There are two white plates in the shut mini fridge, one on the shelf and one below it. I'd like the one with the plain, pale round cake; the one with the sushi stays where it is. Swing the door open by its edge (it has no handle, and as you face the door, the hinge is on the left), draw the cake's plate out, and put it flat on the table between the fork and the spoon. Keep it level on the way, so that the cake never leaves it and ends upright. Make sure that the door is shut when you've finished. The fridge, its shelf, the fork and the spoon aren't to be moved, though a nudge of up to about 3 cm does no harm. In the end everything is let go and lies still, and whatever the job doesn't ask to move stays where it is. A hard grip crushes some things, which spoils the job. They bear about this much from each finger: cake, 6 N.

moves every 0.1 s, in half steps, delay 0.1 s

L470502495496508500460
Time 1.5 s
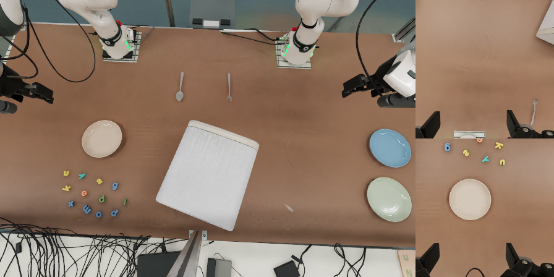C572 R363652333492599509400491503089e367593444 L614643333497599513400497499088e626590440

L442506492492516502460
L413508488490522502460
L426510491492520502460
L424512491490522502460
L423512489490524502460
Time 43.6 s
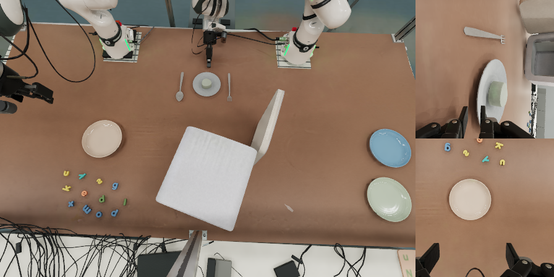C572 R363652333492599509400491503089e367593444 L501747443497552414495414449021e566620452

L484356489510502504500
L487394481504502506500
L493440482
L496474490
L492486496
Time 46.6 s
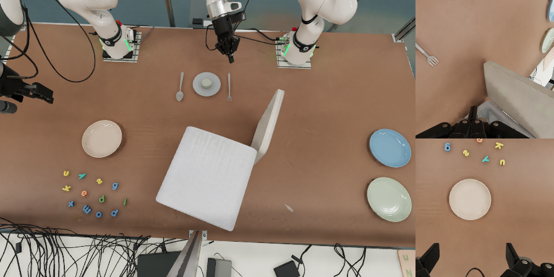C572 R363652333492599509400491503089e367593444 L530690401533570436570437468000e613589465

L559432430505450536500
L555430428505450536500
L551428426505452534500
L547428426505452534500
L545428426505450534500
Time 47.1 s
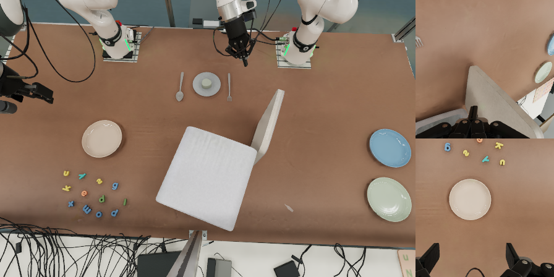C572 R363652333492599509400491503089e367593444 L542677386537578449587452491000e621588470

L547428426507450532500
L549430426507448532500
L549434426507448532500
L549444428507448530500
L547454428505450530500
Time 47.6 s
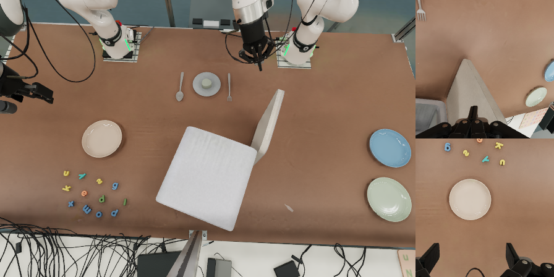C572 R363652333492599509400491503089e367593444 L553664372535586463593468515000e623587470

L534468447505458524500
L532478445505460524500
L534484441507458526500
L526490447505462522500
L531496435507460524500
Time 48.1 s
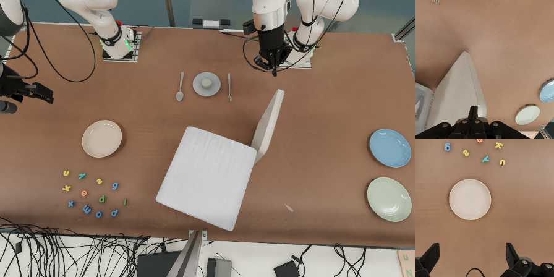C572 R363652333492599509400491503089e367593444 L562658361530591472591480535000e624587468

L531500429507458526500
L523504435507462522500
L525506427507462524500
L521508427507462524500
L519508429505464524500
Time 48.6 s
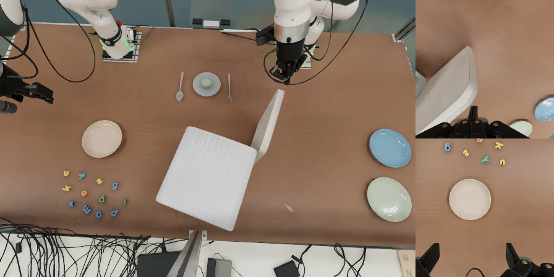C572 R363652333492599509400491503089e367593444 L570657351524595481585489552000e624587464

L510508444503472518500
L506506448503474516500
L502506454503476514500
L502506454503478514500
L502506456503478514500
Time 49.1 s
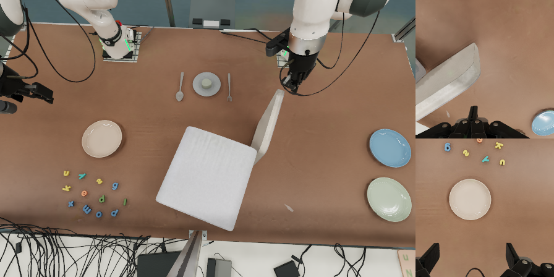C572 R363652333492599509400491503089e367593444 L575657345519597485579494561000e623587459

L502508460502480512500
L500508462500482512500
L499508464500482510500
L499508464500482510500
L497508464500482510500
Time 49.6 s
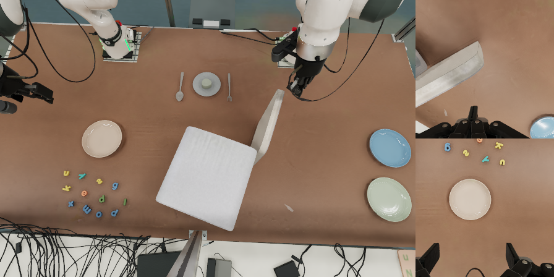C572 R363652333492599509400491503089e367593444 L577657341516598487575496566000e623587457

L495508468500486510500
L493508472500488508500
L491508474500490506500
L489508476500490506500
L489508478500490506500
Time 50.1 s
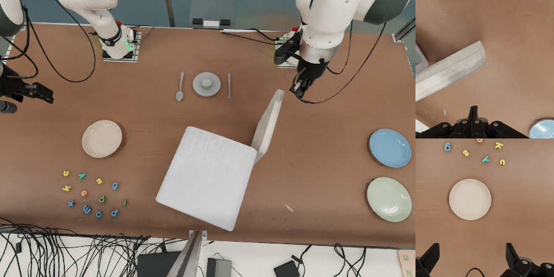C572 R363652333492599509400491503089e367593444 L578656340515598487573497568000e623587456

L489510478500490506500
L491508480500492504500
L493508484
L494504492
L496500498
